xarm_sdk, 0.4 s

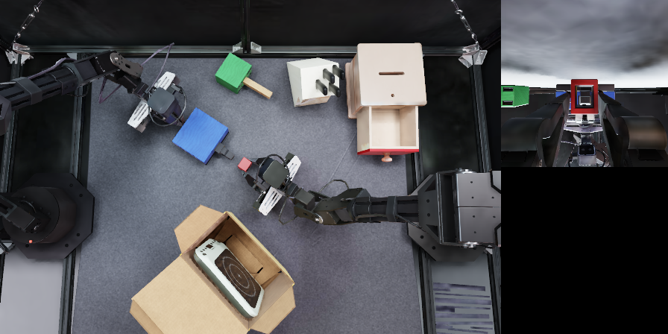R 119 3 24, 49 73 -48, -83 56 0, 27. L 228 168 25, -37 -53 -76, 83 -55 -1, 0. Camera -3 -1 857, 14 0 -99, 0 -100 0
right.set_servo_cartesian([119.3, 3.0, 23.6, 179.9, 61.5, -124.0])
right.set_gripper_position(430)
left.set_servo_cartesian([228.4, 168.0, 24.9, -178.9, 40.3, 57.2])
left.set_gripper_position(0)

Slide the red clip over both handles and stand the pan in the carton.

right.set_servo_cartesian([127.3, 17.1, 38.3, 177.9, 63.3, -126.1])
right.set_gripper_position(0)
left.set_servo_cartesian([227.1, 168.4, 24.7, -178.4, 40.5, 57.6])
